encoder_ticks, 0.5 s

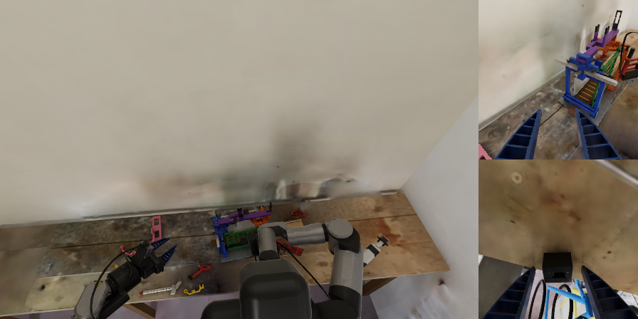R joints -82 -46 79 -113 -93 87 -29, 221 -102 23, -23 -10 -97, 41 -91 0, 56. L joints 71 77 61 -125 -11 -38 1, 329 301 270, 67 -67 -32, -71 -71 0, 40. Camera -65 41 1203, 65 -4 -76, -9 -100 -3
1116,1528,2945,760,993,3034,1717,56,2852,2930,2738,626,1921,1613,2055,40

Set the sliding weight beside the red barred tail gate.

1123,1531,2952,760,1001,3028,1718,53,2852,2930,2738,626,1921,1613,2055,40
